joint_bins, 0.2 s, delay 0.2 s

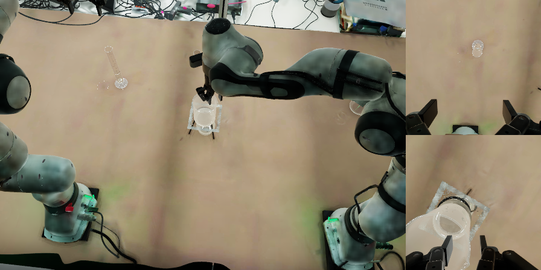R joints 36 25 23 -91 -10 112 32, 374 15 245, -2 -2 -100, 48 -88 1, 40. L joints 2 2 -10 -90 0 85 -9, 531 464 456, -14 0 -99, 3 -100 0, 88. Camera -230 22 1211, 43 2 -90, 9 -100 2

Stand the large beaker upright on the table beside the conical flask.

128 128 128 128 128 129 128 104 128 128 128 128 128 128 128 255
